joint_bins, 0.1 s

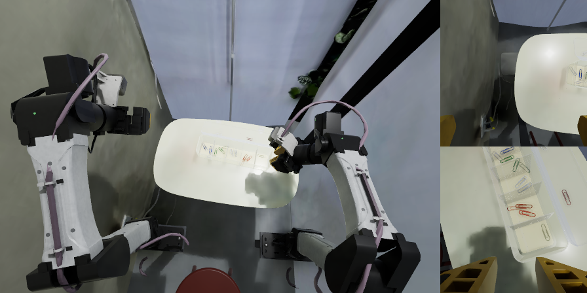R joints -4 78 58 -60 -35 -63, 259 -149 147, 18 57 -80, 90 -42 -10, 29. L joints 13 77 97 -83 7 12, 275 276 310, 47 -1 -88, 0 -100 1, 94. Camera 8 16 817, 38 2 -92, 7 -100 1

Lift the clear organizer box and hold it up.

129 130 125 130 125 124 77 128 128 128 128 128 128 255
